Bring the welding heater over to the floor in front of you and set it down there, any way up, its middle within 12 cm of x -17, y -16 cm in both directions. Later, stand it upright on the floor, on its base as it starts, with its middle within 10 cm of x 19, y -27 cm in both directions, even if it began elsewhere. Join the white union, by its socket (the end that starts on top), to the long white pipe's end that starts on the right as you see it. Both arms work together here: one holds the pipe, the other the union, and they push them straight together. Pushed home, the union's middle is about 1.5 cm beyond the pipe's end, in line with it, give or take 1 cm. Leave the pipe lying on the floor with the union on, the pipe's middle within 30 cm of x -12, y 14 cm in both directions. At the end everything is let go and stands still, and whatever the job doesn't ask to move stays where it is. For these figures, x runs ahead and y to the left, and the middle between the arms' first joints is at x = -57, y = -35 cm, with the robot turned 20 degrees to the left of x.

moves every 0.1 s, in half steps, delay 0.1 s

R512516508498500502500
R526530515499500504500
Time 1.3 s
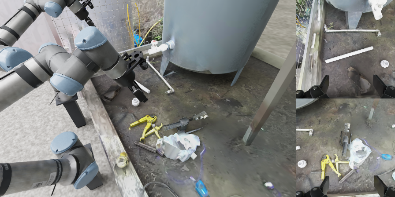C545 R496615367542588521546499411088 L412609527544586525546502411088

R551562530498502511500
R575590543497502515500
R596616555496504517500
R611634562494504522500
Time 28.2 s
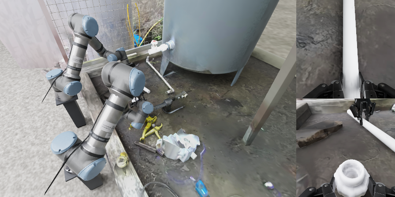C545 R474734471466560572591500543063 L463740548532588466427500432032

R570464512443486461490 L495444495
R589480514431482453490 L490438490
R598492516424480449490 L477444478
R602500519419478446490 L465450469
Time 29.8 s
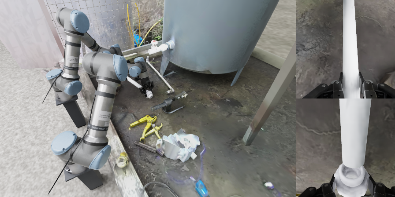C545 R504730486525593474573500568063 L454728539532588466427500432032

hold
hold
hold
hold
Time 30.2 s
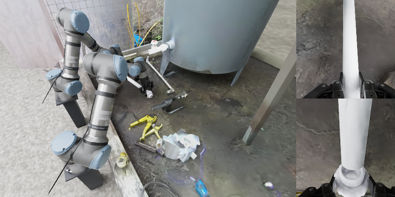C545 R504730486527592472572500569063 L454727539532588466427500432032

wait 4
R491498508502502502490
R483498516
R479498519
R480498521
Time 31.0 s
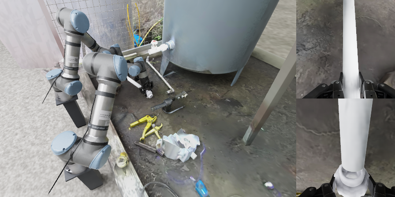C545 R503730486526592472573500569063 L454727539532588466427500432032

R485496516
R490494510
R493490508
R495488505
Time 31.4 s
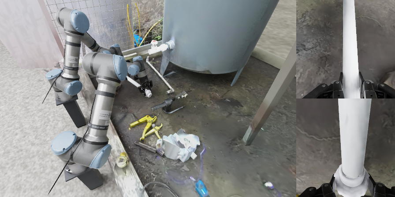C545 R501730488526592472573500568063 L454727539532588466427500432032

R495488505
R495486505
R497484505497500497490
R497482505495500495490
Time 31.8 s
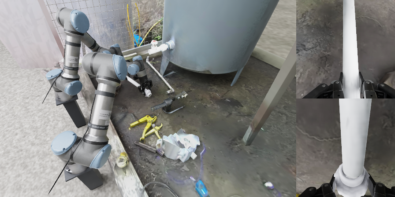C545 R501729489526592472573500568063 L454727539532588466427500432032

R495482507490500490490
R495482507484500485490
R495488507487500488490
R497494505490500490490
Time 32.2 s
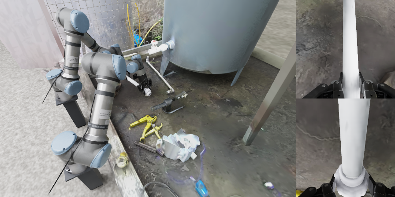C545 R500727489529590468573500568063 L454727539532588466427500432032

R498496502495500495490
hold
hold
hold
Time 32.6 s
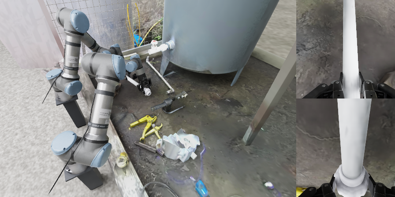C545 R500726490532588466573500568063 L454727539532588466427500432032

hold
R500498500492500491490 L500500498
R498496500484502485490 L502498498
R498494502480502482490 L503498495
R497494503479500480490 L505498495
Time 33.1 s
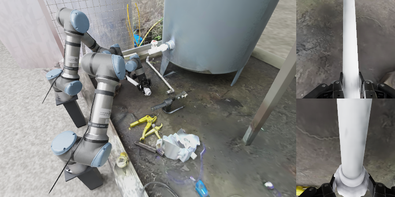C545 R500726490534586463573500568063 L454727539532588466427500432032

R497494505482500483490 L505498493
R495496505487500488490 L507498492
R495496505492500491490 L507498492
R495498505495500495490 L507498494
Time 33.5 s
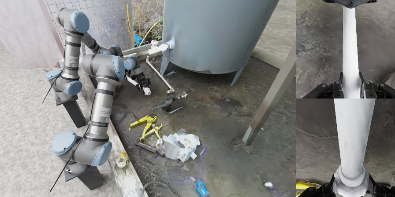C545 R500725490540581457574500568063 L454727539532588466427500432032

R497500505 L505498497
L503498497
hold
hold
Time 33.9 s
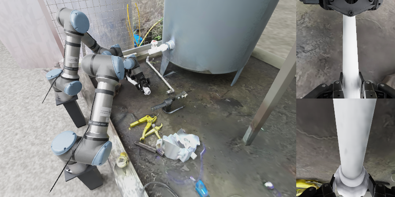C545 R499725491541579455573500568063 L455727538532588466427500432032

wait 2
R498510500 L500510500
R498518500 L500520500
R498530500 L500532500498500498490
R498538500 L500544500
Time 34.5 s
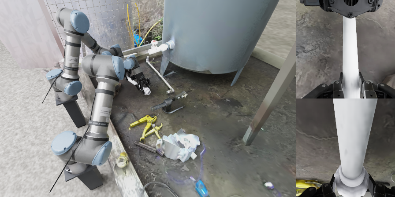C545 R499726491542579455573500568063 L455728538532588466427500432032

R498544500498500500490 L500550498
R498548498 L500554498
R498544498 L500548498
R498536500 L500544500
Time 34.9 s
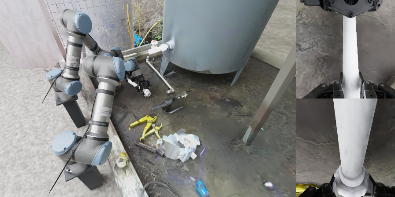C545 R499731491541579454574500568063 L455733538533588465427500432032

R498526502 L500530500
R498516502 L500520500
R498508502 L500512500
L500508500
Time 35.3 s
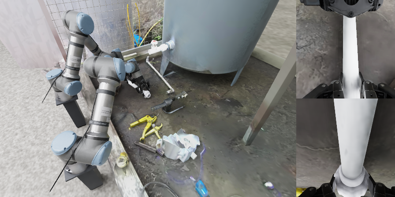C545 R499735491541579454574501568063 L455737538533588465427500432032

L498504500
hold
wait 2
R500500502500500498525 L500502500498500498528
R500500502500500498525 L500502500498500498528
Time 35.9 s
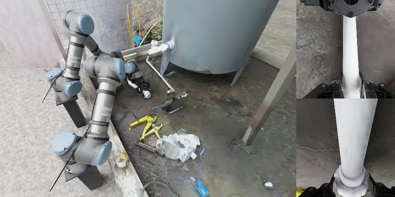C545 R499735491541579454574501568063 L455738538533588465427500432032

R500498502500500498525 L500502500498500498528
R500498500500500500525 L500502498498500498528
R500482500500500500524 L498486500500500500521
R502466498500500500506 L498470502500500500506
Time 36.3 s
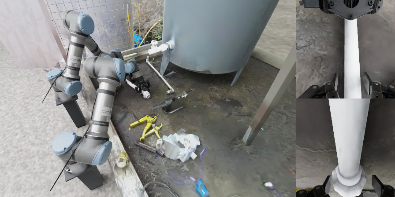C545 R499735491542578454573500568085 L455738538533587464427500432058

R502438498 L498440502
R502410500 L498414502
R502392500 L498396502500500500528
R502382500 L498384502502500500527
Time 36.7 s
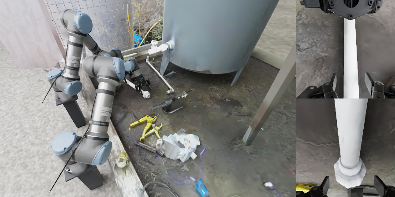C545 R499729491542578454573501568088 L455732537533587464427500432061

R502392500 L500394502502500500527
R502404500 L500406502502500500527
R502430500 L500434502500500500513
R502454500 L500458502
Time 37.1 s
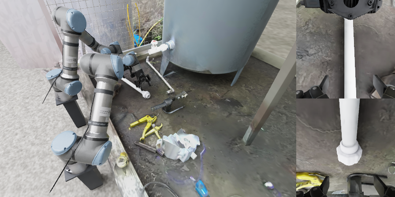C545 R499717491542578454573501568088 L455720538534587464427500432088

R502472500 L500476502
R502484500 L500486502
R502490500 L500492502
R502496500 L500496502
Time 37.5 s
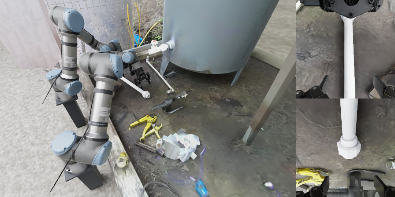C545 R499713491542578454573500568088 L455716538533587464427499432088

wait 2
R500504500
R500504500
R500504500
R500504500
R500504500
R500504500
R500504500
hold
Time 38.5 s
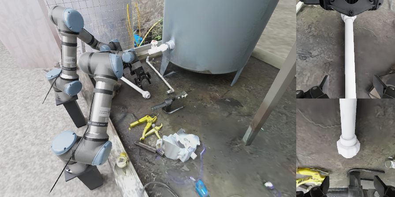C545 R499712491542578454573500568088 L455715538534587464427500432088

hold
hold
hold
hold
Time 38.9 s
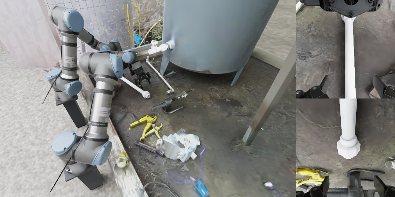C545 R499712491542578454573500568088 L455715538533587464427500432088

hold
hold
hold
hold
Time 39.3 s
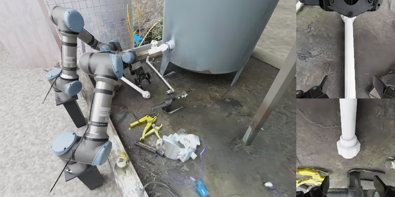C545 R499712491542578454573500568088 L455716538533587464427500432088

hold
hold
hold
hold
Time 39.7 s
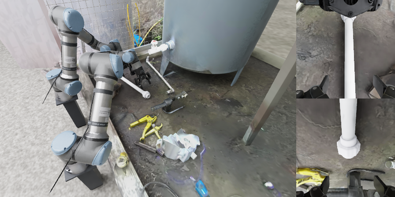C545 R499712491542578454573500568088 L455716538533587464427500432088

hold
hold
hold
hold
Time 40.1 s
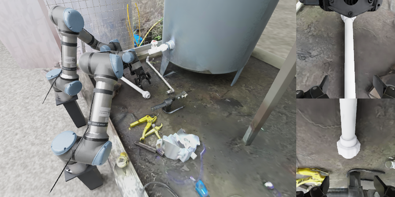C545 R499712491542578454573500568088 L455716538533587464427500432088

done
